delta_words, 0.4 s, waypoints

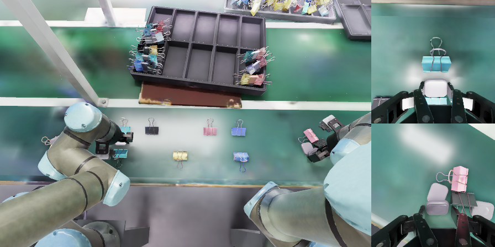R 483 749 225, -1 100 2, 87 0 50, 57. L -252 757 284, 1 99 17, -100 0 2, 48. Camera 777, 0 90 43, 100 0 0

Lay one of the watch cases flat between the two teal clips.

R left 1 down 6 open 1 L down 2 tipaway 0 close 39
